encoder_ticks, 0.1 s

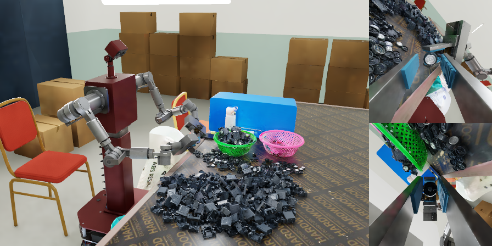R joints -60 94 81 -63 73 69 53, 503 34 108, 22 93 -28, -71 -4 -70, 23. L joints -110 -84 115 -98 -65 57 5, 494 66 118, 32 -91 -28, -63 -42 66, 36. Camera 1034 -1616 863, -32 88 -34, 94 34 0
1365,3112,2965,1332,2879,2828,2652,23,798,1093,3356,932,1306,2700,2100,36

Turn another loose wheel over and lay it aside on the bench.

1365,3112,2965,1332,2879,2828,2652,0,791,1085,3362,942,1312,2699,2098,36
